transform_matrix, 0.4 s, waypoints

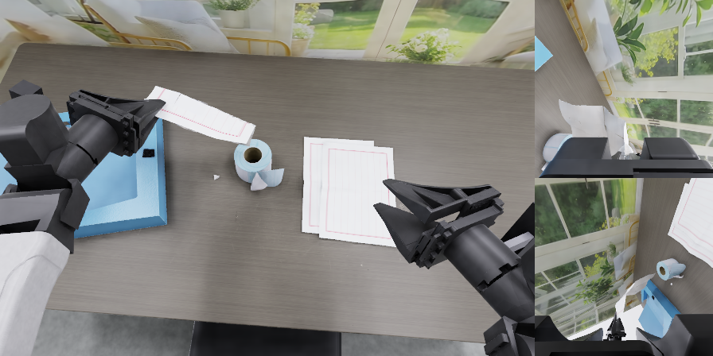R 334 -139 332, 83 47 -30, -35 0 -94, 43. L 472 205 304, 94 -19 -29, 23 -28 93, 7. Camera 151 3 749, 43 4 -90, 9 -100 0
right matrix: 0.438 -0.346 0.830 0.334 -0.883 0.004 0.469 -0.139 -0.166 -0.938 -0.304 0.332; gripper: 0.043
left matrix: 0.261 0.232 0.937 0.472 0.941 -0.277 -0.193 0.205 0.214 0.932 -0.291 0.304; gripper: 0.007

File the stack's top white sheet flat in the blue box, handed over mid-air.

right matrix: 0.436 -0.370 0.820 0.334 -0.881 0.007 0.472 -0.139 -0.181 -0.929 -0.323 0.326; gripper: 0.044
left matrix: 0.174 0.229 0.958 0.464 0.972 -0.193 -0.131 0.265 0.155 0.954 -0.257 0.304; gripper: 0.000
